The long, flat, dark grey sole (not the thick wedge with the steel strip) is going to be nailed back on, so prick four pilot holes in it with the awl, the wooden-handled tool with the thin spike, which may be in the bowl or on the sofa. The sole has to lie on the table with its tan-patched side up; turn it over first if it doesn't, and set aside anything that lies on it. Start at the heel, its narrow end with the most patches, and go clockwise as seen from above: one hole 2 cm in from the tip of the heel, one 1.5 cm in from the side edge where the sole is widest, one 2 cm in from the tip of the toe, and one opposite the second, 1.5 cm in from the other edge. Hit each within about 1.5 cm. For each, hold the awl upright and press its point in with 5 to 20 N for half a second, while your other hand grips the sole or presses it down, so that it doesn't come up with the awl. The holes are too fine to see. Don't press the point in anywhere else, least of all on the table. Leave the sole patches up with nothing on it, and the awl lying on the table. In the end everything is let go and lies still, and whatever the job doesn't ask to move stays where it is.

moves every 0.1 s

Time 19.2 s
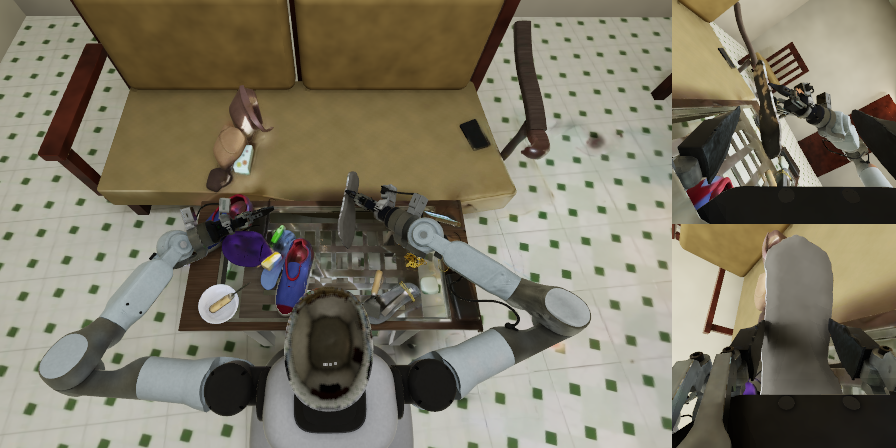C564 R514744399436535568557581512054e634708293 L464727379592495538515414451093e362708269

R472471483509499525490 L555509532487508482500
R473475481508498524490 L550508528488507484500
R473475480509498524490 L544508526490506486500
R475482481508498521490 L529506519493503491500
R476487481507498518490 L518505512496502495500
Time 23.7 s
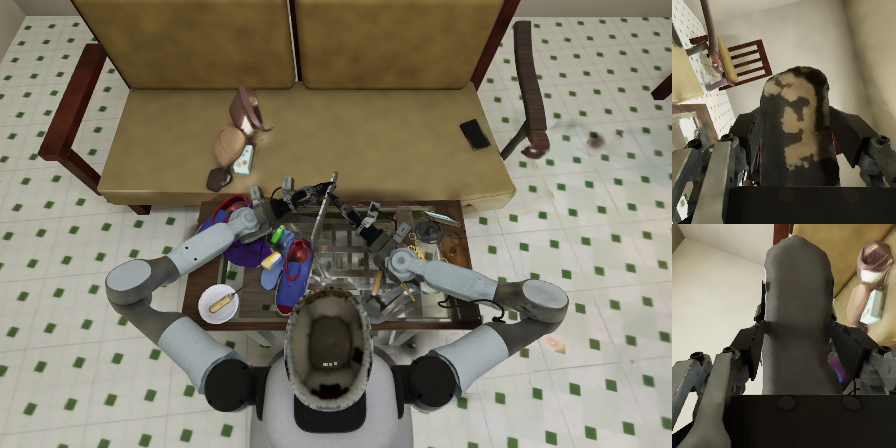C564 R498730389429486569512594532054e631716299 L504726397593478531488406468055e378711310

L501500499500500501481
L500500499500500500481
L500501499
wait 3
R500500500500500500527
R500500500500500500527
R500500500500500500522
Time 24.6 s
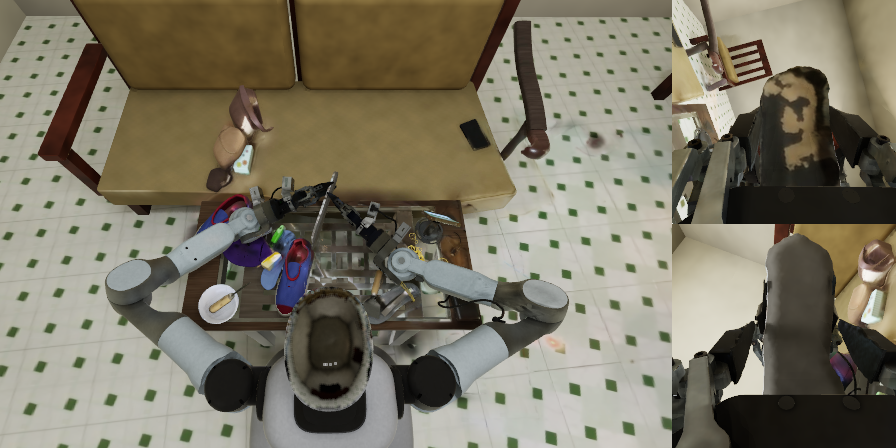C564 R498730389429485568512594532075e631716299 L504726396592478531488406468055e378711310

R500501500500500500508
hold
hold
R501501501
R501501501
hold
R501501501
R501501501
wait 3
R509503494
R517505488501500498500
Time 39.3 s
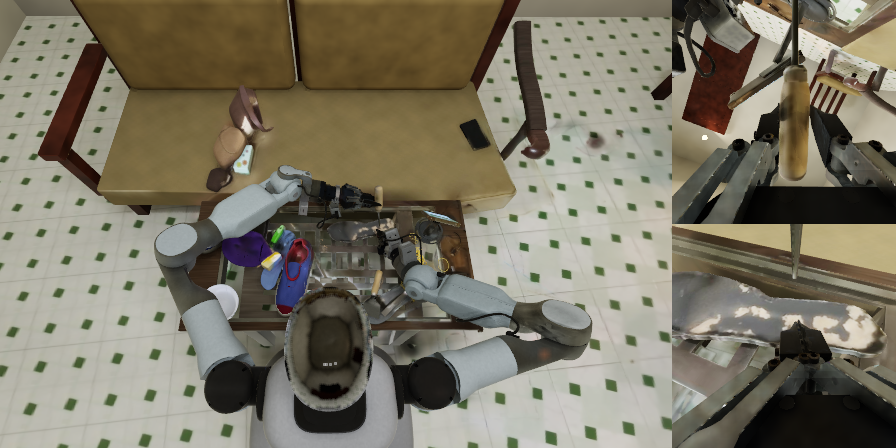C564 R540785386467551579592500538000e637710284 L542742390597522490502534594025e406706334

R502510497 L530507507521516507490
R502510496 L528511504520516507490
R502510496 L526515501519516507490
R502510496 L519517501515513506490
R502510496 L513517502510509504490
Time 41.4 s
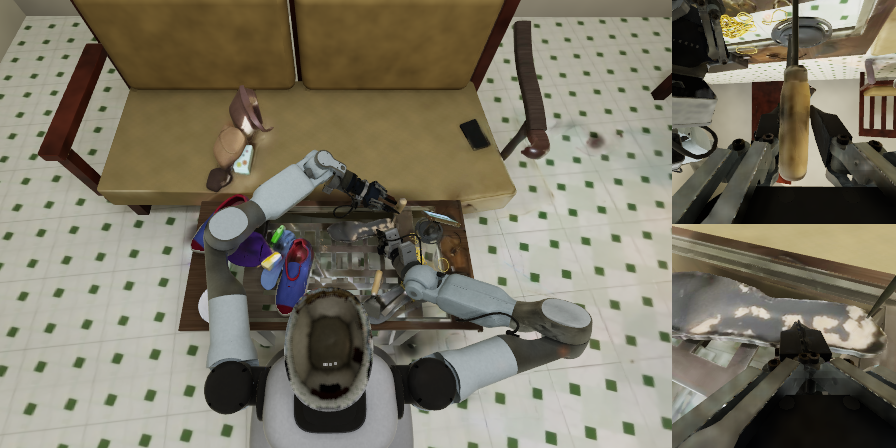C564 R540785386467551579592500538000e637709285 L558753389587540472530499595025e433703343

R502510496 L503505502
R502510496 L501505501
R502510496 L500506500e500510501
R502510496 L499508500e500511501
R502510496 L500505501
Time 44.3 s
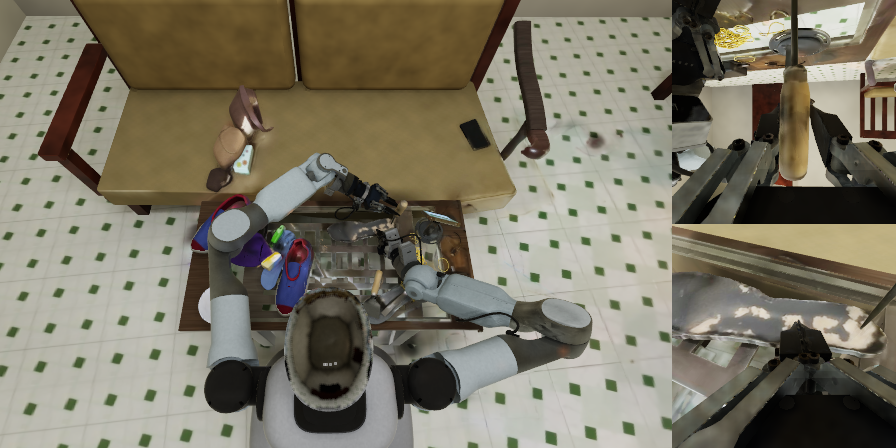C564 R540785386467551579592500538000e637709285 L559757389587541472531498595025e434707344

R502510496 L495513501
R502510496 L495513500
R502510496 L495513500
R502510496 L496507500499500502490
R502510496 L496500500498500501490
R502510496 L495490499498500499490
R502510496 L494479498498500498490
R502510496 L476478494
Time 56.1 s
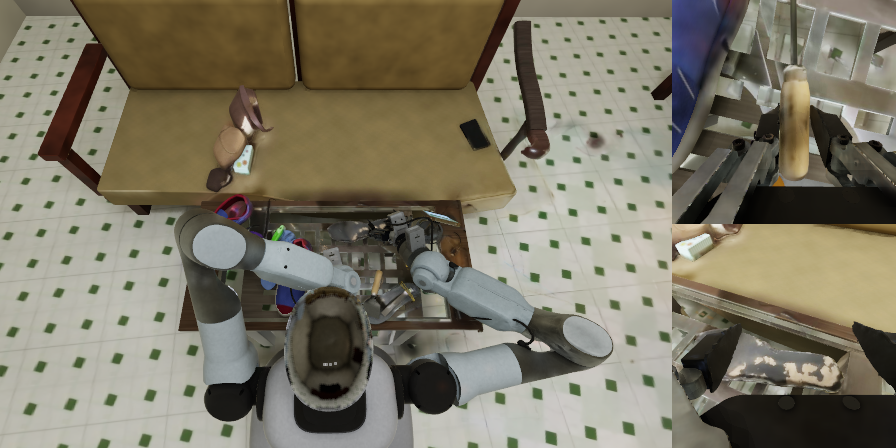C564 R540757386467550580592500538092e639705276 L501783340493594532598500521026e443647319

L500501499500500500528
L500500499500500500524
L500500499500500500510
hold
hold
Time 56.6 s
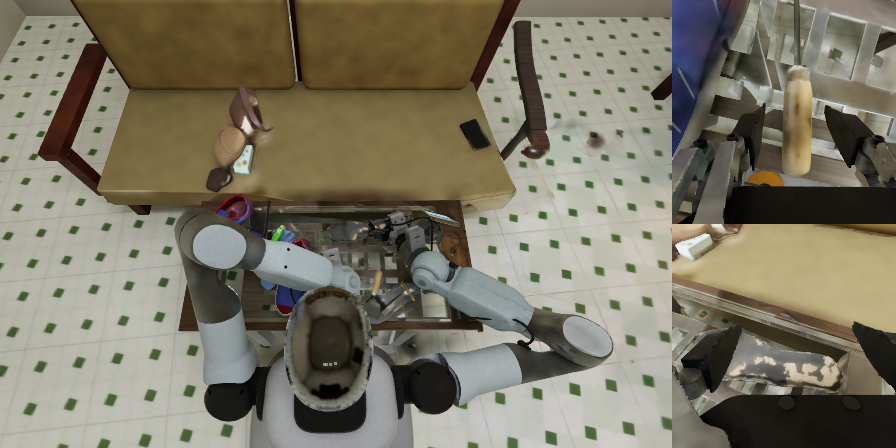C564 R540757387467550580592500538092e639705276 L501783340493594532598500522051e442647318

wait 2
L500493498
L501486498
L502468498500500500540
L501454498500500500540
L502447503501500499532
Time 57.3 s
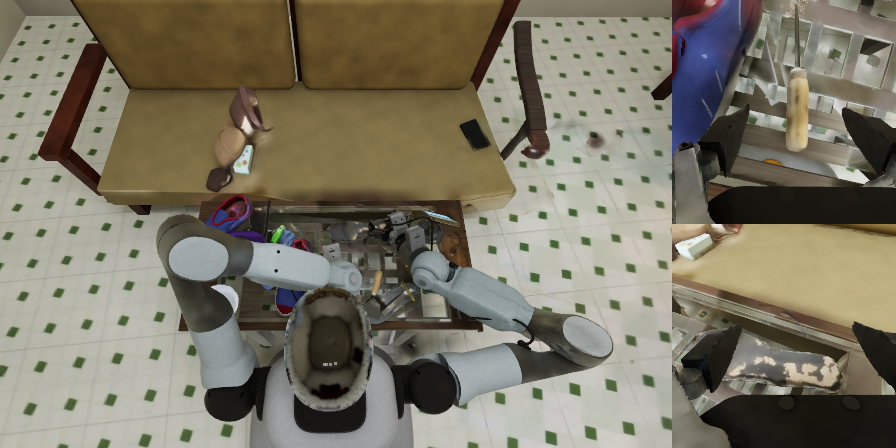C564 R540757387467550580592500538092e639705276 L501769338492595531598501521084e437642312

L502449505501500499513
L502462505
L502474505
L501488502
L502495502
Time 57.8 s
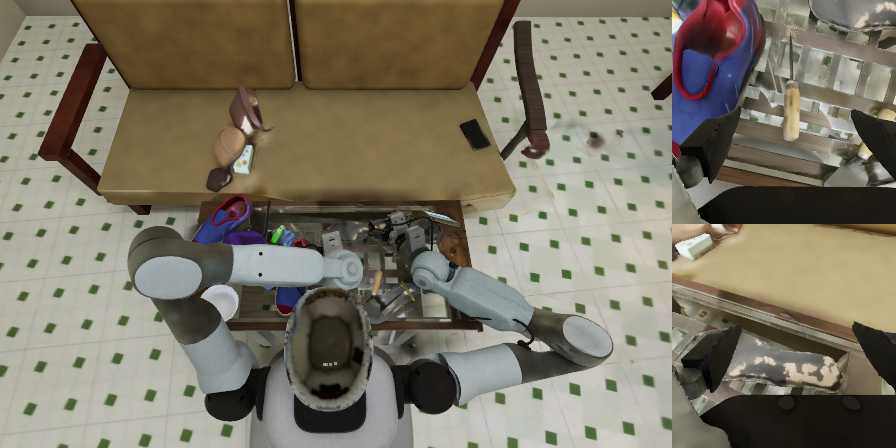C564 R540757387467550580592500538092e639705276 L501756340492594532598501521092e430637304

hold
hold
hold
hold
hold
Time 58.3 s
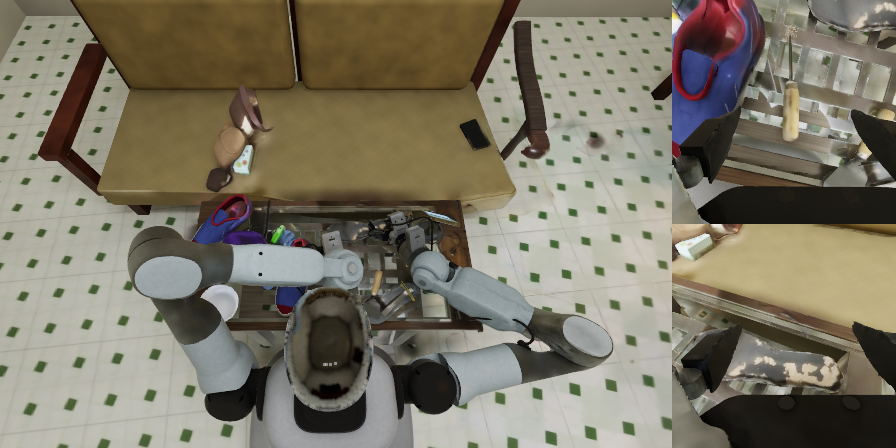C564 R540757387467550580592500538092e639705276 L501756340492594532598500521092e430637304

hold
hold
hold
hold
hold
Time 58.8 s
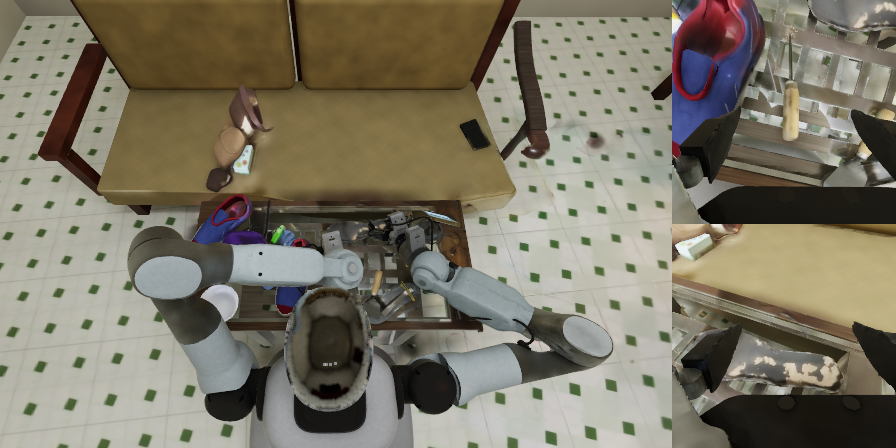C564 R540757387467550580592500538092e639705276 L501756340492594532598500521092e430637304

hold
hold
hold
hold
hold
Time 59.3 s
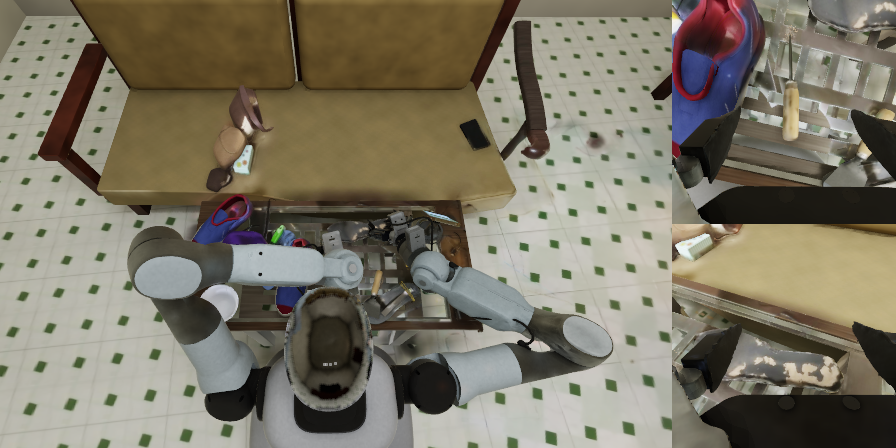C564 R540757387467550580592500538092e639705276 L501756340492594532598500521092e430637304

done
